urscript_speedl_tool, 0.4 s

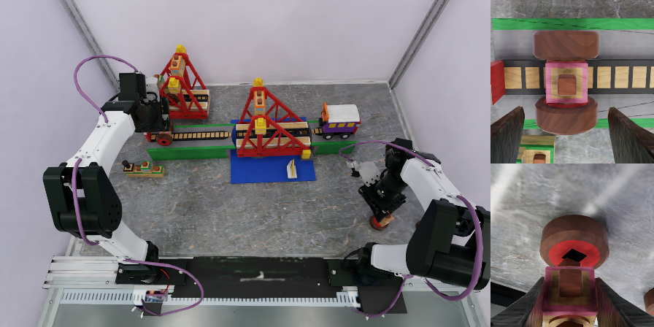R 380 795 264, -1 100 -4, 86 3 51, 31. L -301 700 537, 0 79 62, 100 -1 1, 55. Camera 850, -3 87 49, 100 3 0

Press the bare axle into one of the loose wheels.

speedl(in_tool([0.002, 0.002, 0.002, 0.00, 0.00, 0.00]), a=5) # right
rq_move(204) # right
speedl(in_tool([0.000, 0.000, 0.000, 0.00, 0.00, 0.00]), a=5) # left
rq_move(92) # left
